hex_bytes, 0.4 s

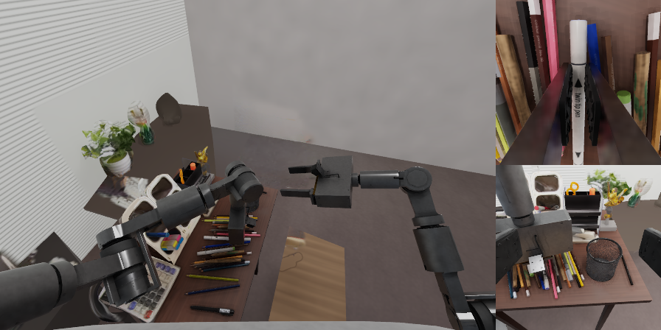R 127 500 507, -88 35 33, 35 0 94, 94. L -27 729 459, 1 100 1, -5 1 -100, 8. Base. Camera 746, 0 65 76, 100 0 0

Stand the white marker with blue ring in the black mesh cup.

80080080080080080000682380E6D080581E7DAFDF800800800
